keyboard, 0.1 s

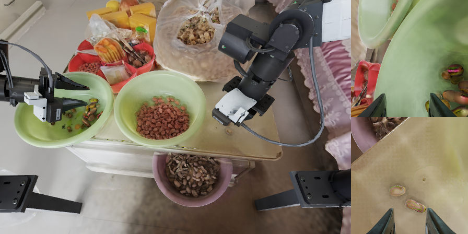R 153 379 238, -16 98 -12, -73 -4 68, 30. L -243 358 289, 80 52 29, -29 77 -57, 40. Camera 437, 1 85 53, 100 -1 0

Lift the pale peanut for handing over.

R> x1 L> r3 w1 i1 l1
